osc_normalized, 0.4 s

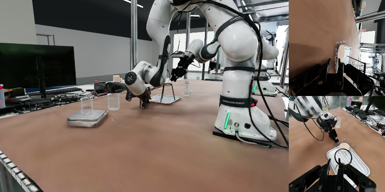R 453 208 162, 25 59 -77, 92 -40 0, 30. L 538 384 29, 24 -81 -53, 16 -51 85, 30. Camera -121 1322 310, 58 -78 -21, -80 -60 0

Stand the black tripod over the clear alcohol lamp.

[0.037, 0.099, -0.129, 0.000, 0.000, 0.000, 0.31, 0.028, -0.096, -0.011, 0.000, 0.000, 0.000, 0.33]
